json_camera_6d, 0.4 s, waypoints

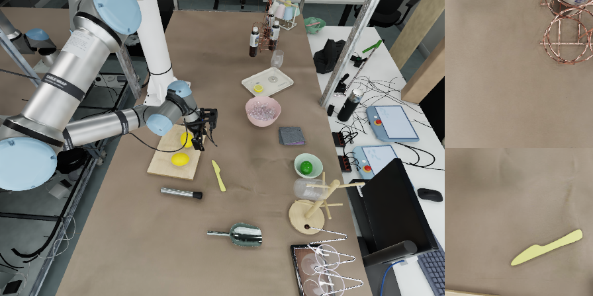R -82 -25 1025, 21 58 78, -9 81 -58, 88. L 149 -1099 1772, -5 54 84, 5 84 -54, 88. Camera 1026, -1 -58 -82
{"right": {"position": [-0.082, -0.025, 1.025], "rotation": [0.973, -0.051, -0.225, -0.091, 0.811, -0.577], "gripper": 0.088}, "left": {"position": [0.149, -1.099, 1.772], "rotation": [0.997, -0.013, 0.073, 0.051, 0.838, -0.543], "gripper": 0.088}}

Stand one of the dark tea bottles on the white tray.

{"right": {"position": [-0.083, -0.024, 1.025], "rotation": [0.973, -0.051, -0.225, -0.091, 0.811, -0.577], "gripper": 0.087}, "left": {"position": [0.159, -1.025, 1.700], "rotation": [0.998, -0.046, -0.053, 0.008, 0.828, -0.561], "gripper": 0.079}}
